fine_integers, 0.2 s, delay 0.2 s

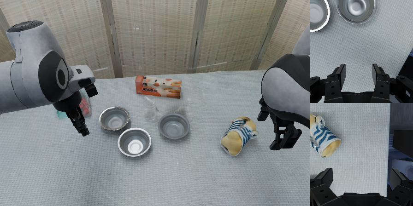R 330 -251 306, 0 1 -100, -100 -1 0, 85. L 400 275 255, -2 -9 -100, -88 -48 6, 41. Camera 7 49 794, 67 0 -75, -1 -100 -1
33003,-25148,30590,-22318,22054,133,8500,40008,27455,25528,26304,-15555,349,4059

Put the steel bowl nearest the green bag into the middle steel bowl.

33003,-25148,30590,-22318,22054,133,8500,49376,29156,17834,28136,-7221,250,4050
